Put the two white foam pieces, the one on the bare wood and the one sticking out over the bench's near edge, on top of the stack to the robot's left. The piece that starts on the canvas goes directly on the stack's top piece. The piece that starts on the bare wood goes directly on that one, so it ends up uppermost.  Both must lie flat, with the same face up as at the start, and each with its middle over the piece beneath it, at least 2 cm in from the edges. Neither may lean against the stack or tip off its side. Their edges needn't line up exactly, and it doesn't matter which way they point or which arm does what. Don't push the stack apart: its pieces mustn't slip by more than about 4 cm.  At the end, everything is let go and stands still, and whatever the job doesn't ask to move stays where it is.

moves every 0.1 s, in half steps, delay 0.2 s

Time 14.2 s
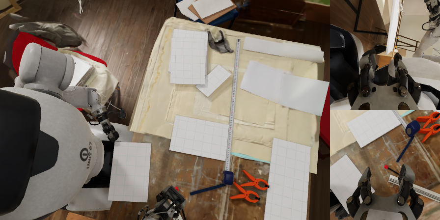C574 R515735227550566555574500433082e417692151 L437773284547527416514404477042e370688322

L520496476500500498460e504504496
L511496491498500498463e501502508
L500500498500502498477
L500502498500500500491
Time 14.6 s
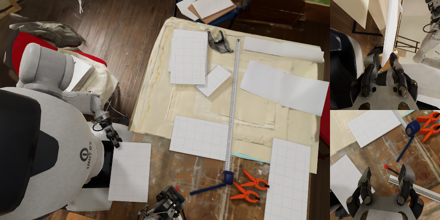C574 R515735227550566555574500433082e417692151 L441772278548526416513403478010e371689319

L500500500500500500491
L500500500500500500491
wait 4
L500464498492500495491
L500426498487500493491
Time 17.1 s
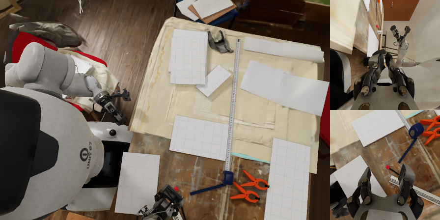C574 R507739230540566563584500446082e416690149 L452745304567505426504400497000e364680333

R412564514498454502500
R414566516500452504500
R437574510500466504500
R463578505500480502500
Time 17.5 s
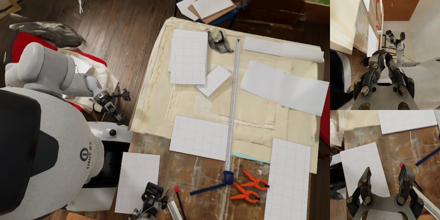C574 R490752234517566573597500477082e415689148 L452745305567505426504400497000e364680333

R480568504500490502500
R494554501e520504504
R500528500e517496496
R501512494
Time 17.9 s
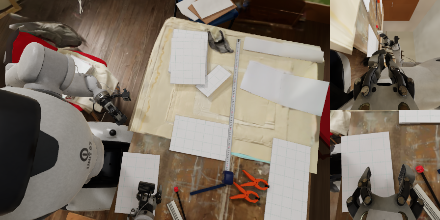C574 R487763235512566574599501483082e417691149 L452745305567505426504400497000e364680333

hold
hold
hold
hold
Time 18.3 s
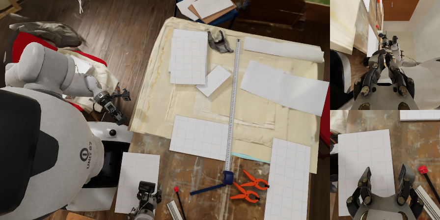C574 R487765235512567574599501484082e419691150 L452745305567505426504400497000e364680333

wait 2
R500516500
R500530500
R498528502
R498518502
R500512502e515494493
R500510502e517492492
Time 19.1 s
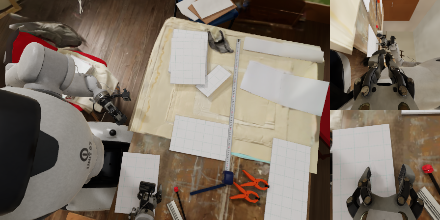C574 R487769235512566574599501483082e420691150 L452745305567505426504400497000e364680333

R498508498
R498508496
R498508496
R496508496
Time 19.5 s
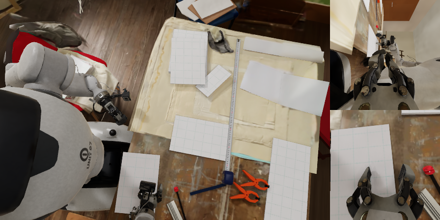C574 R487769235512566574599501484082e421691150 L452745305567505426504400497000e364680333

R496508496
R496508496
R496508496
R496508496
R496506496
R496506496
R496508496
R496508496
R496506496
R488502497
R480498498
R464498503
R455500508500502500500
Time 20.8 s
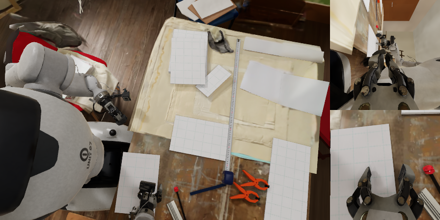C574 R485770235512567574599501483082e419690149 L452745305567505426504400497000e364680333

R449500511500504500500
R445498511502504502500
R447498509502504502500
R451500507
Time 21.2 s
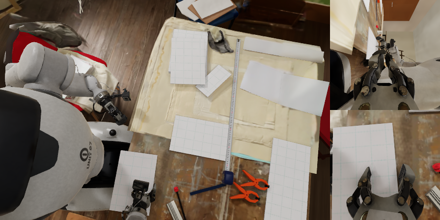C574 R477770236514567573598500480082e415688147 L452745305567505426504400497000e363680333

R477470506500502502500 L486500479510512505522
R504440502 L472502457519524510522e481482486
R546418486502510496500 L465498446523528512539e477476484
R563420472500518496500 L465496444523528512525
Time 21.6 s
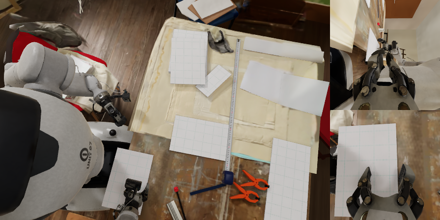C574 R472765236515567573598502478082e412684143 L449746301560513421507401489019e362679332

R579428455500528498500 L465498444521528512537
R587432448500534498500 L465500442521530512525
R590436442498536498500 L465524444521528512536
R590436444500536498500 L465544444521528512524
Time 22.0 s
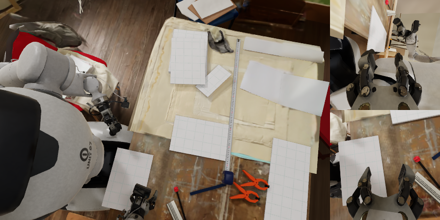C574 R488751228529567568591502459082e413678139 L442747290541533415513406470064e359676330

R585438448500532496500 L482568462511518507516
R579442449500530496500 L498582480502506500500
R560454464500522498500 L499576494
R543466476500516498500 L499554494
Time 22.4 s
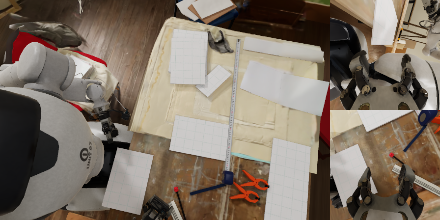C574 R505740216545567559579501438082e414674136 L437760284528543414512410459089e362679329

R523480492500508498500 L502526496
R508490501 L500508496
R501494506 L500500496
R499496506 L498500496
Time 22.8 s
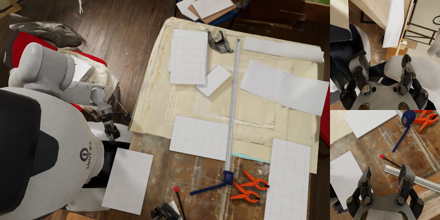C574 R510736213550567555574500433082e415673136 L437767283528543414513410459089e366683329

R500496504 L498500496
R500496504 L498500496
R500496504 L498498496
R500496504 L498498496
R500496504
R500496504
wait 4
L510502475500498500500
L521502452500494500500
L530498439498492500500
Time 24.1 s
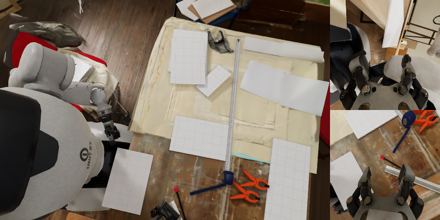C574 R510736213550567555574500433082e415673136 L437768282528544414513410459089e366684327

L530500439498492500500
L527500446498494498500
L525500454498496500500
L512500475500498500460
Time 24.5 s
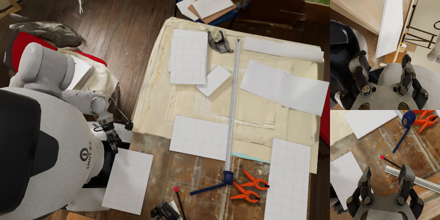C574 R510735213550567555574500433082e415673136 L442768270532543415515410460089e366685320

L507498491500498500460
L502500500500498500460
L500500500500500500460
L500500502500500500460
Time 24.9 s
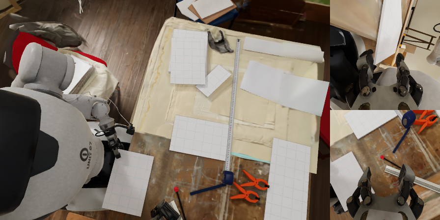C574 R510735213550567555574500433082e415673136 L444768266533543416516410460039e367686317

L500500502500500500468
L500502502500500500486
L498502502500500500487
L498502502500500500487
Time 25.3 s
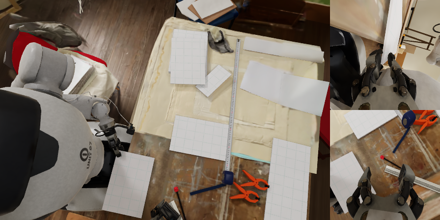C574 R510735213550567555574500433082e415673136 L444768266533542416516409461013e367685317

L498502502500500500487
L498504502
L498504502
L498504502
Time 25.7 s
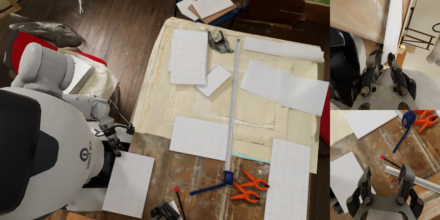C574 R510735213550567555574500433082e415673136 L444767266534542416515409461013e367685317

L500504502
L500504502
L498504502
L498502502
L500502502
L500504502
L498504502
L498504502
L500504502
L500504502
L498504502
L498502502
L500480502490500497490
L500458502480500494490
L495452506479502492489
L495450506477502490491
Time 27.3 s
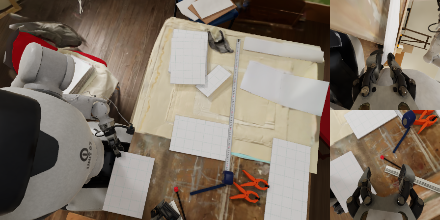C574 R510735213550567555574500433082e415673136 L445763266535534413513406468009e367685319

L497448506477500490493
L495448506477500492495
L505450531477494492495
L515456558479490490495
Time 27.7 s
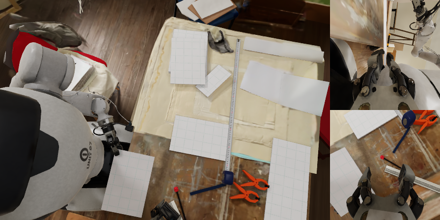C574 R510735213550567555574500433082e415673136 L445749267538513409505401488005e366685324

L524482589490482495495
L534500608500478500495
L537504616502474500495
L537504618502474500495
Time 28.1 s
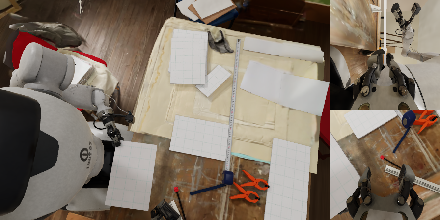C574 R510735213550567555574500433082e415673136 L450745282549505413503400496005e367684329

L537506616502474500495
L539504618502474500495
L541504616502474500495
L543504619502472500495
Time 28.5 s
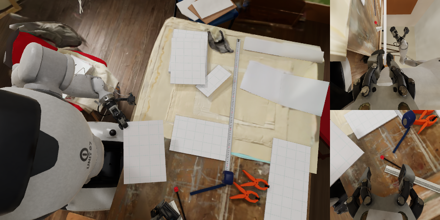C574 R510735213550567555574500433082e415673136 L458745305564505424504400497005e368684335

L543502617502472500495
L543502617502472500495
L545502617502472500495
L547502617502472500495
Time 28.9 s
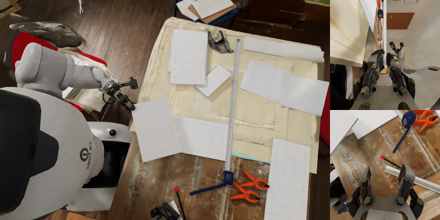C574 R510735213550567555574500433082e415673136 L467745330580505440505400497005e371685340

L549502617502470498495e530524501
L549502617502468498495e532528497
L549500615500468498495
L551498615500468498495
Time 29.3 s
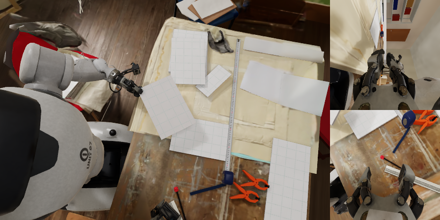C574 R510735213550567555574500433082e415673136 L475746350589506455505400497005e375688342

L551498615500468500495
L551498615500468500495
L551498615502468498495
L553498616502466498495e553524509
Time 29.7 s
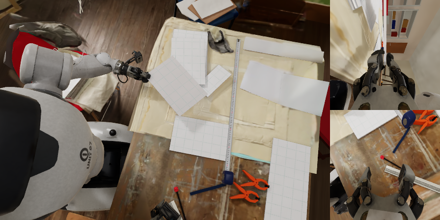C574 R510735213550567555574500433082e415673136 L485747373597506476506400499005e383692344

L553500614500466498495e555522509
L553496616500466498495
L550500609500470500495
L548502605500470498495
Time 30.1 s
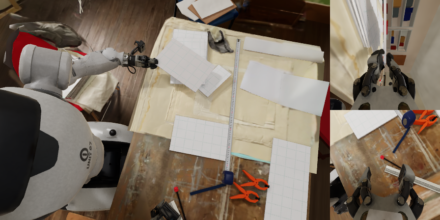C574 R510735213550567555574500433082e415673136 L495748395600506500506400500005e393696346

L535520576500478500495
L525532549500486502495
L512538523500494504495
L507534509500498504495
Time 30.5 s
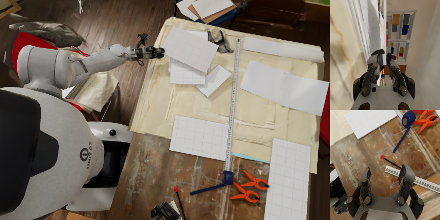C574 R510735213550567555574500433082e415673136 L502753411598508516507400501005e404697351

L502520502
L504504502
L504496502
L502496502
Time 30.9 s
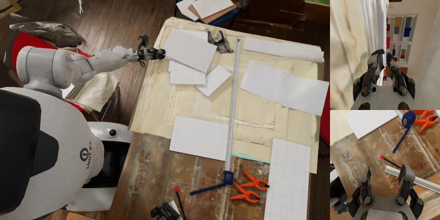C574 R510735213550567555574500433082e415673136 L502756412598509517509400502005e408698352

hold
L502496502
L502496502
L502496502
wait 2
L502496500500500500523
L502496500500500500523
L498500502500500500540
L498502502500500500532
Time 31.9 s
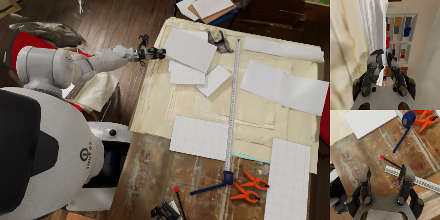C574 R510735213550567555574500433082e415673136 L503755412598509516509400501029e408697352

L498502502500500500521
L500500502500500500506
hold
hold
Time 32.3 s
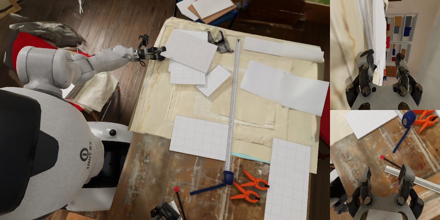C574 R510735213550567555574500433082e415673136 L502756412598509516509400501055e408697352

hold
L500500500500500500520
L500500500500500500520
L500500500500500500513
hold
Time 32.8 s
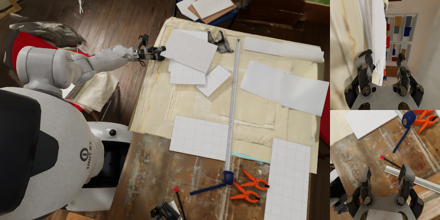C574 R510735213550567555574500433082e415673136 L502756412598509516509400501073e408697352

hold
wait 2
L472500495
L445500491
L419504486
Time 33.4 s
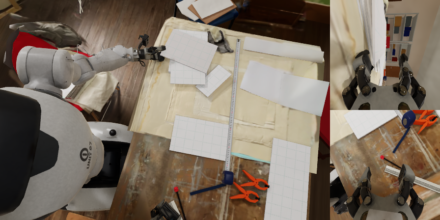C574 R510735213550567555574500433082e415673136 L501755412598509516509400501075e406697352

L413504486
L413494488
L417484488
L439476490
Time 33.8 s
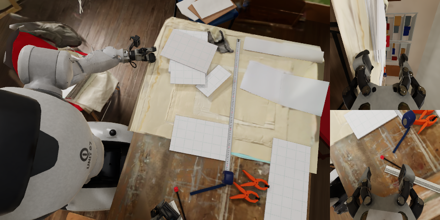C574 R510735213550567555574500433082e415673136 L486755409598509516509400501075e395696348

L459476492
L482484496
L492496501e497502490
Le503506490
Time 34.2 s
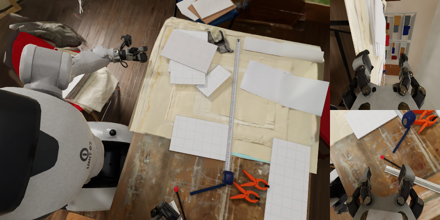C574 R510735213550567555574500433082e415673136 L477751408598509516509400501075e387694345

hold
hold
hold
hold
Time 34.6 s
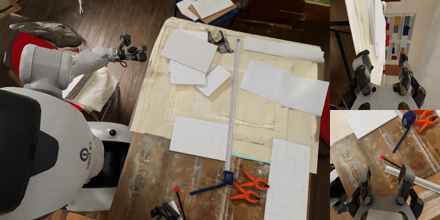C574 R510735213550567555574500433082e415673136 L477751408598509516509400501075e387694344

hold
hold
hold
hold
